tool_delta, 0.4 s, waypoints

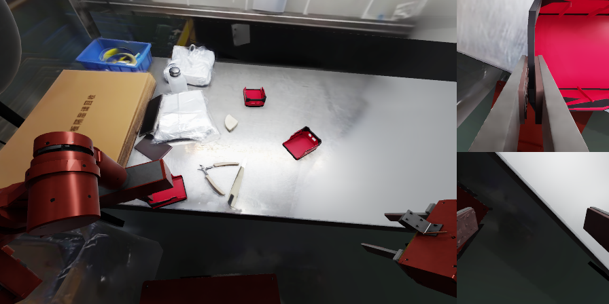R 375 437 60, -7 97 24, 76 -11 65, 94. L -192 482 148, -4 99 12, 95 0 32, 4. Camera 512, 4 85 52, 100 -5 0

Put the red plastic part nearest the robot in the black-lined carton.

R500500500500500500500 L504498479500500500496
